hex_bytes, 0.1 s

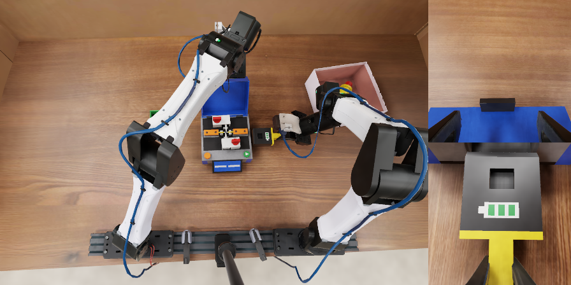R 223 754 267, -58 82 -1, -3 -1 100, 16. L 34 613 432, -1 86 51, 100 -1 3, 60. Camera 787, 0 95 31, 100 0 0

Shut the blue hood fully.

800800800800800800FCF7D97F98618147E17F55E3
